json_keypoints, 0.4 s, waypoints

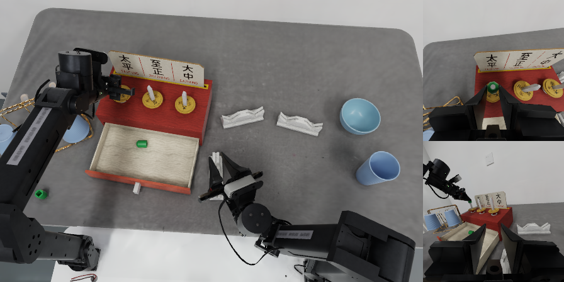R 247 -27 161, 88 47 -2, 46 -86 -20, 32. L 436 258 194, 69 -12 -71, -15 -99 1, 22. Camera -1 -8 876, 38 0 -92, 5 -100 2
{"right": {"points": [141.5, -83.8, 163.6, 235.0, -4.3, 166.0, 259.0, -49.3, 155.3]}, "left": {"points": [353.2, 272.5, 279.2, 433.1, 237.5, 194.2, 439.7, 279.4, 193.7]}}

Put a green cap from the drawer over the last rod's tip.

{"right": {"points": [141.5, -83.8, 163.6, 234.7, -3.6, 166.1, 259.4, -50.0, 155.2]}, "left": {"points": [353.1, 272.5, 278.3, 431.8, 229.9, 193.4, 440.8, 287.1, 192.7]}}
